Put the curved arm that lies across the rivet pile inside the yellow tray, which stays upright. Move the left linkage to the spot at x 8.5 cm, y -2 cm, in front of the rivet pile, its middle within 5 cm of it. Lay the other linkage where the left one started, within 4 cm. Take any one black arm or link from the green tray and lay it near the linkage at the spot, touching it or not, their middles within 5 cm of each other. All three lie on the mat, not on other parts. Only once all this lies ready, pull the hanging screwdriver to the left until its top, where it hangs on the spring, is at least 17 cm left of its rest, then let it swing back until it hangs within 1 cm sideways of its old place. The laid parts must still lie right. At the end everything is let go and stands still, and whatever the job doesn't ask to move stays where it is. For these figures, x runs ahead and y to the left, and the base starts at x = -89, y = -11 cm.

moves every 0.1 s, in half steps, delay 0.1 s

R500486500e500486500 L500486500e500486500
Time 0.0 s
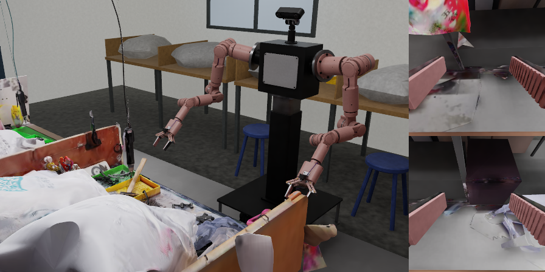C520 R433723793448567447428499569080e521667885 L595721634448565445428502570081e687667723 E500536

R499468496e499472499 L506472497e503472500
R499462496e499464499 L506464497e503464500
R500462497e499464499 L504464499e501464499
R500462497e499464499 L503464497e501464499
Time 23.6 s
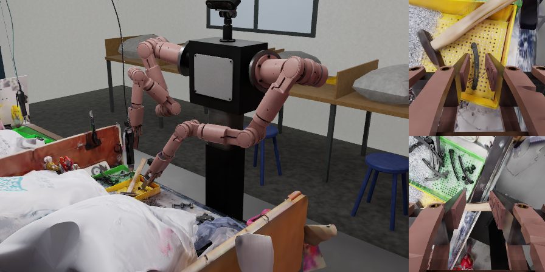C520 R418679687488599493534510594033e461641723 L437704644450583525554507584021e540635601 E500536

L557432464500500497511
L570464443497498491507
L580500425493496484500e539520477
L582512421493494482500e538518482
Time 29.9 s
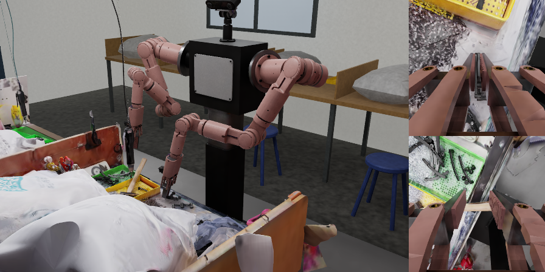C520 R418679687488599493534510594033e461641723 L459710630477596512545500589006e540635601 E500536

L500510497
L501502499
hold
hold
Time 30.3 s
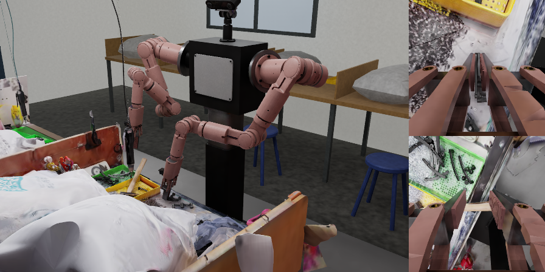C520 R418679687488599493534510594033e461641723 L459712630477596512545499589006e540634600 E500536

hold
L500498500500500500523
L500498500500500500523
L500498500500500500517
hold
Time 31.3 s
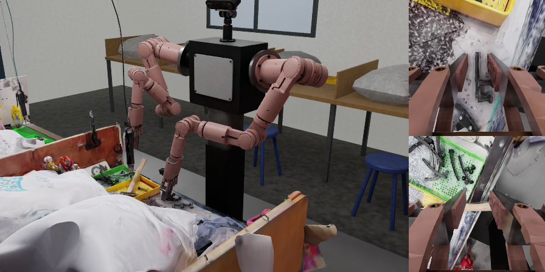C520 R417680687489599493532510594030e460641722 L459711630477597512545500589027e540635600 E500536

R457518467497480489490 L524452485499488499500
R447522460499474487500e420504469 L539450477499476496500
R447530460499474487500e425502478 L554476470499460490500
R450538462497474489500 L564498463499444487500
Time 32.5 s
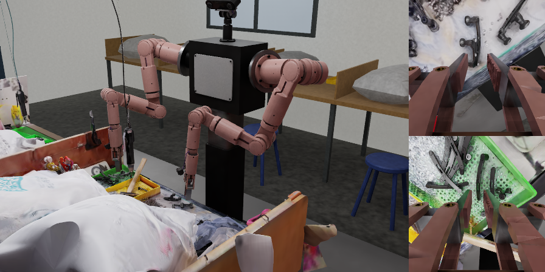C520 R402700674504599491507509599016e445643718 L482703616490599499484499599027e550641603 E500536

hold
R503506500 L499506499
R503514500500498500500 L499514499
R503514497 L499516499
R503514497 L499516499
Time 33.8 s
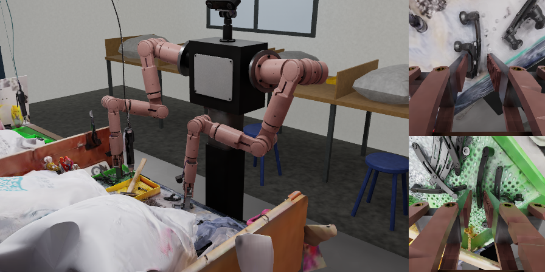C520 R403708673504599490506509599011e447644720 L481712616489599499484499599021e551642601 E500536

R504498496499498499493 L500500500500500500485
L501498499500500500495
L500500500500500500495
L500500500500500500495
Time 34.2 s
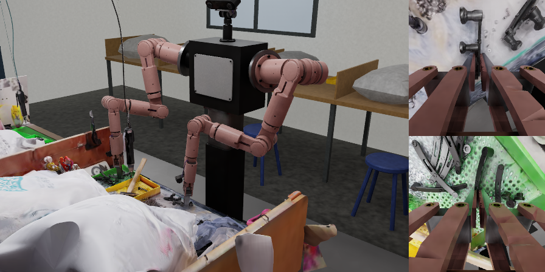C520 R403708673504599490506510599003e447644720 L481712616489599499485499599006e551642601 E500536

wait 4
R500498500500500500514
R500498500500500500511
R500498500500500500508
hold
hold
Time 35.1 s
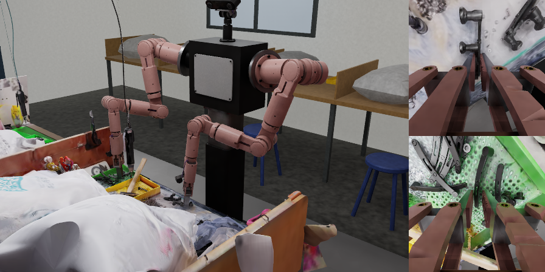C520 R403708673504599490506510599013e447644720 L481712616489599499485499599006e551642601 E500536

hold
R499502499
R499504499
R500502500500500500487
R500500500500500500486
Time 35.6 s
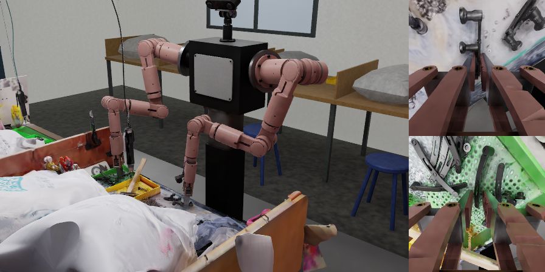C520 R403709673505599490506510599010e447644720 L481712616489599499485499599006e551642601 E500536

R500500500500500500494
hold
R499496501
hold
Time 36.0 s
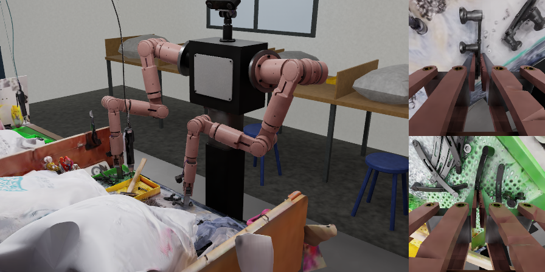C520 R403708672504599490506510599003e447644720 L481712616489599499485499599006e551642601 E500536

hold
hold
R500500500500500500514
R500498500500500500512
R500498500500500500509
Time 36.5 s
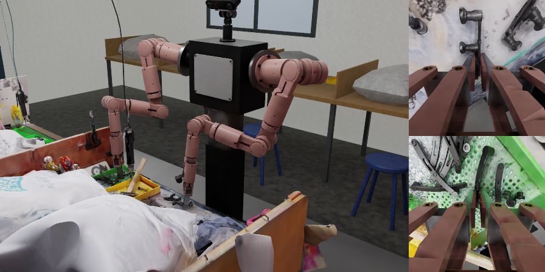C520 R403708673505599490506510599009e447644720 L481712616489599499485499599006e551642601 E500536

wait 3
R501500499
R501502496
R500502497499498501500
hold
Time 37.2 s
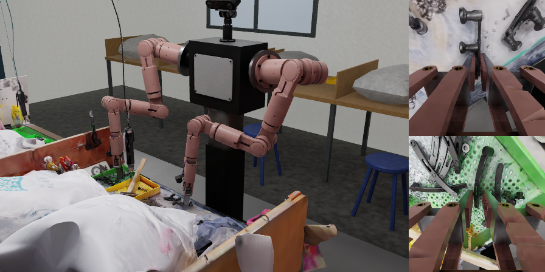C520 R403709673504599490507510599014e447644720 L481712616489599499485499599006e551642601 E500536

R501502501
R500500500
hold
R501498501
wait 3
R501500499508500500500
R500500497518500502500
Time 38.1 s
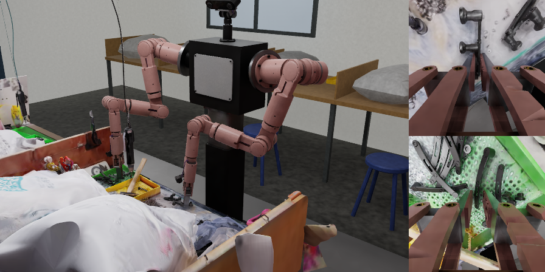C520 R403709672504600491506509599014e447644720 L481712616489599499485499599006e551642601 E500536

R500498494518500502500
R500498494516500502500
R500500497508500500500
hold
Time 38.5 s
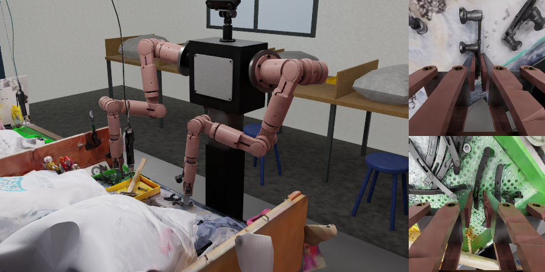C520 R403709672503600504506496600014e444641714 L481712616489599499485499599006e551642601 E500536

R499500499500500500485
R500500500500500500485
R500500500500500500494
R500498500500500500494
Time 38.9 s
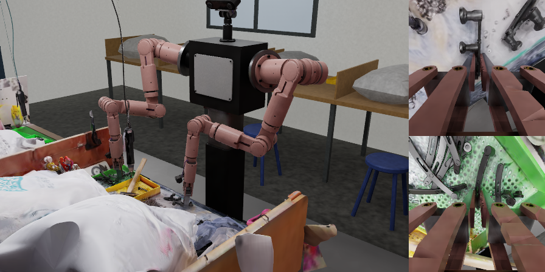C520 R403709672503600504506495600006e444641714 L481712616489599499485499599006e551642601 E500536

R501498499500500500494
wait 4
R500478500494500500494 L500482500
R501458501487502501494 L500464500
R504448504484506504494 L511462489500504500494
R511444506484506504494 L523466475500508500495
R534444512483522508494 L533484465500510500494
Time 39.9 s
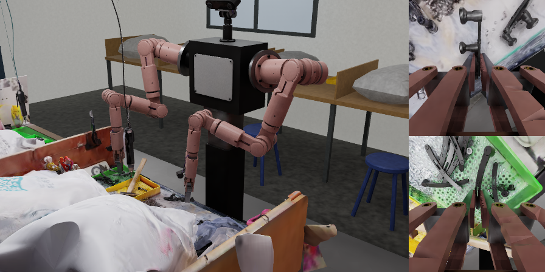C520 R404700673501600495508505600006e448642717 L483706614489599499487499599006e552642599 E500536

R555446519483538514494 L537498461500512500494
R573452512483538517494e597494571 L540502458500512500494
R583458503481538515494e588490590 L540502458500510500494
R585482470483518514494 L540502458499512499494
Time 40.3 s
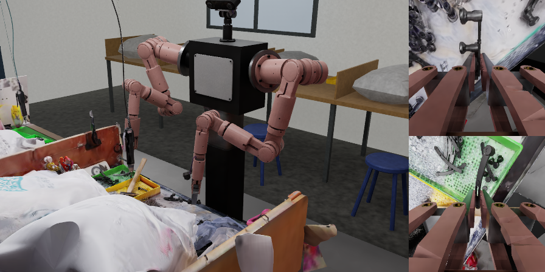C520 R417689675487598483534521592006e465641727 L490704605488599500496500600006e558644592 E500536

R590502438486502511494 L540502458499512499494e538508479
R589510428487500510494e509498544 L534500464500510500494e536508485
R586512425486500511494e488506531 L529500472500508500494
R577514419490494501494 L516500485
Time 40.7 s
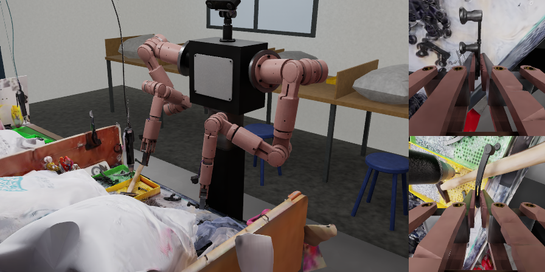C520 R435689662477593472538535586006e474638738 L498705597489599500504500600006e565646587 E500536

R573518415497490489494 L504500496
R566516410500492483494e478494429
R563518407500490480494e467494423
R555518405500488483494
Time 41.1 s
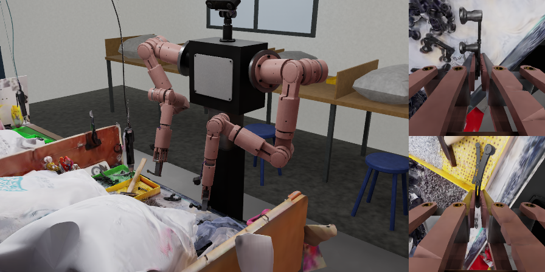C520 R451693643486594469535534587006e472637728 L499705595489599500505501600006e567646586 E500536

R561518407502490482494
R559518412502492482494e470476426
R556520417502492482494e456480429
R529526447500494492494
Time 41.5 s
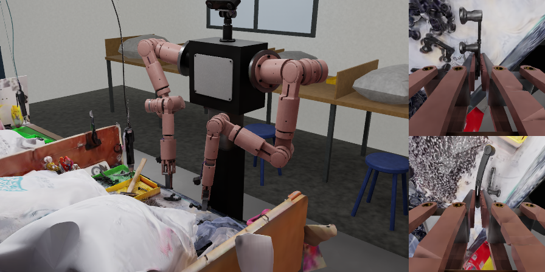C520 R465698623503595470533528590006e467632713 L499705595489599500505501600006e567646586 E500536

R513530476
R506520492e479506495
R501504499e480508500
R497498500
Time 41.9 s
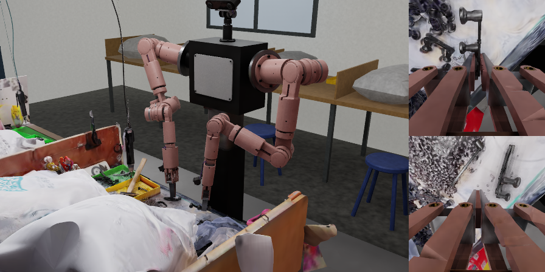C520 R468703618506595470532527591000e463631708 L499705595489599500505501600006e567646586 E500536

hold
hold
hold
hold
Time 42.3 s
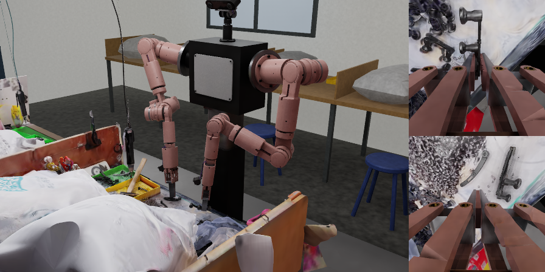C520 R467703618505595470532527591000e462631707 L499705595489599500505501600006e567646586 E500536

hold
L500506500
L500514500
L500516500
L500516500
L503516500
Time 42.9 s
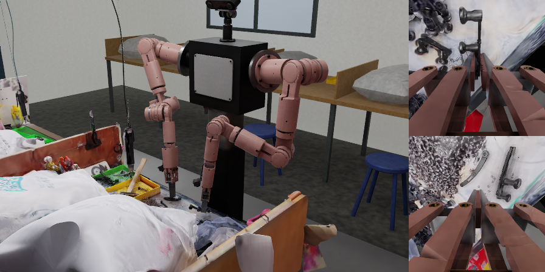C520 R468703618505595470532527591000e462631707 L499707596489599501506500600006e568646586 E500536

L503516500
L500516500
L500514500
L500508500
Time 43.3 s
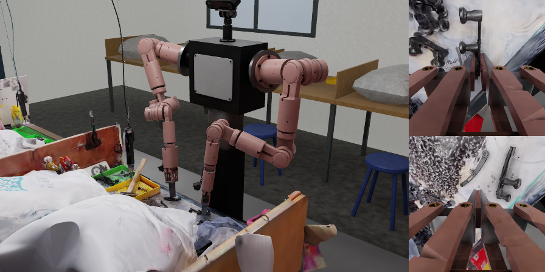C520 R468703618505595470532527591000e462631707 L499711596489599501506500600006e569647586 E500536

hold
hold
hold
R498482507500500500515 L500498500500500500517
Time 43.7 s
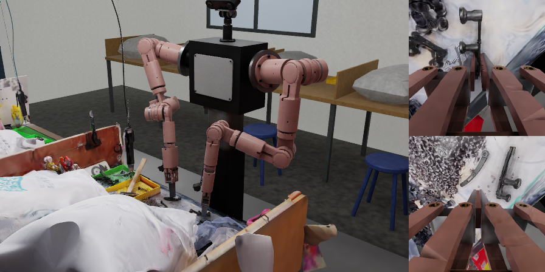C520 R468703618505595470532527591000e462632708 L499712596489599501506500600006e570647586 E500536

R496466515500500500515 L501500501500500500517
R482472548501502504513e474528531 L503480500500500500513
R472484577504504507500e465542550 L504460499
R462492590504504510500 L499450504
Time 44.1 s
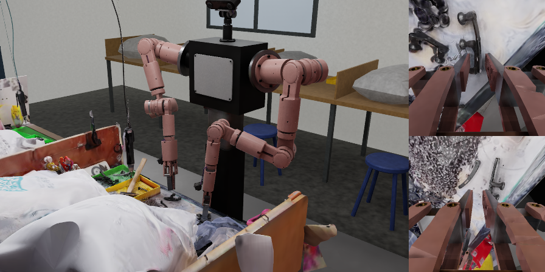C520 R465697625503596471533527591013e460635712 L501710596490599500505500600021e569647586 E500536

R462494596503506509500 L494442506
R463496600504506507500 L460464525503516506500
R463496600504506507500 L429488541505530511500
R462492598504506510500e476524568 L416498545504532513500
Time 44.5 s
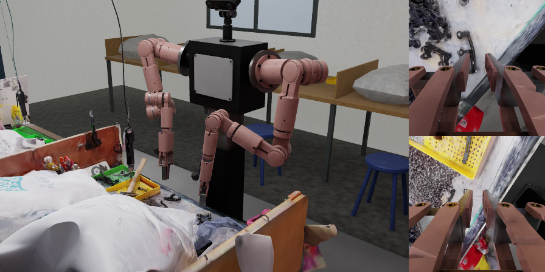C520 R457696646496596473535526590014e456642726 L495701599487599503514499599021e563645586 E500536

R460490597504506510500e476520565 L409502550504532513500
R452480588508502503500 L410504551504532513500
R445468584511500497500 L410504551503532511500e449476516
R438458574510502496500 L414504547503530511500e447474520
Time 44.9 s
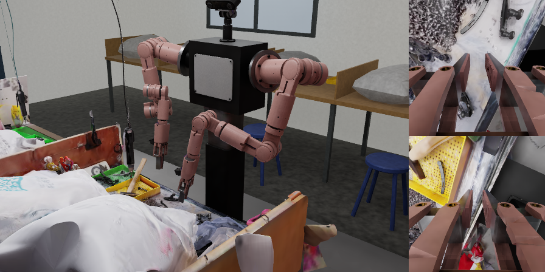C520 R448692668492598480537522590014e451646737 L476702611479597511539498592021e553641586 E500536

R437456570513502496500 L419502545504528510500
R424468563511502497500 L443502533503522509500
R417482558509500497500 L459498521501514507500
R419494557509500497500 L480500511501506501500
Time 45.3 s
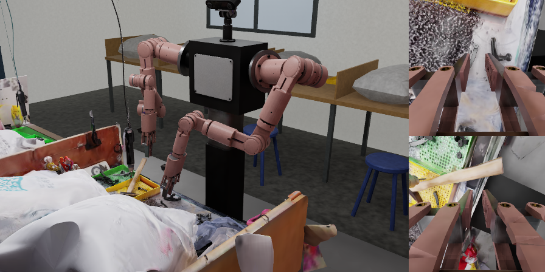C520 R433685683496599489537512592014e441648737 L461703620475595518556500583021e544636589 E500536

R419502551507502499500 L496498501
R437504539506502500500
R459502526504502499500
R480500514
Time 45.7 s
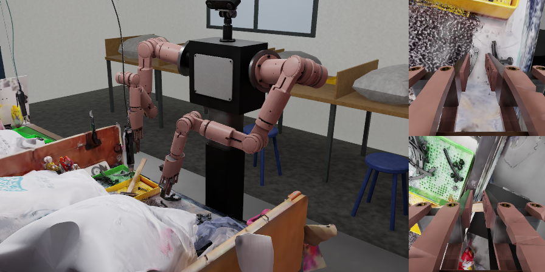C520 R419685692497600493538508592014e431649739 L459703620475595518557500582021e542635589 E500536

R494500503
hold
hold
L496504501500502500500
L493508504500506500500
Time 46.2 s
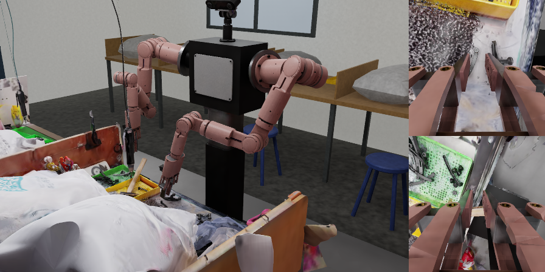C520 R417685693497600494538507592014e430649740 L459704620475595518558500582021e542634589 E500536

L490510504500506500500
L490510504500506500500
L493512504
L493512504
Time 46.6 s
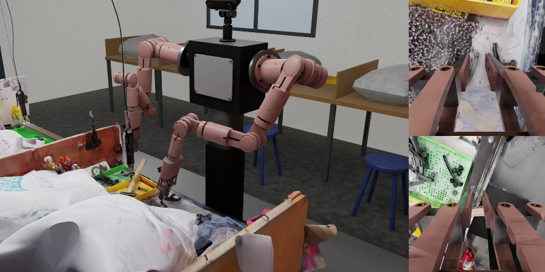C520 R417685693497600494538507592014e430649740 L457706621476595519561500579021e540633589 E500536

L494512503
L496514504
L496514504
L496512504
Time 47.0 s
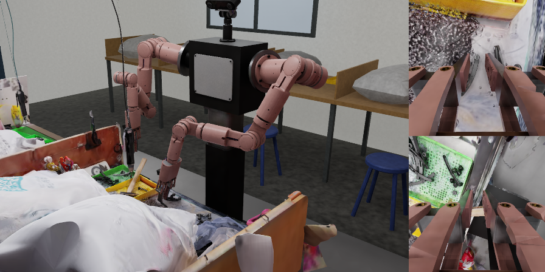C520 R417685693497600494538507592014e430649740 L456709622476595520561499579021e539633590 E500536

L497514503
L497514503
L499506501500500500479
L499500501500500500479
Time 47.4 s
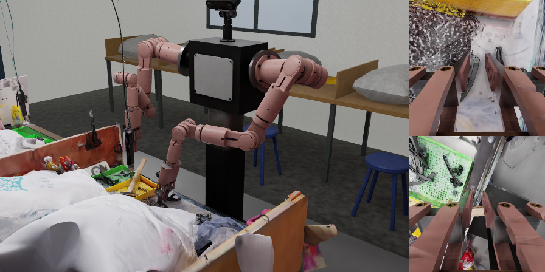C520 R417685693497600494538507592014e430649740 L456712623476595519561499579016e539633591 E500536

L499500501500500500490
L499500499500500500493
L500498500500500500494
L500498500500500500494
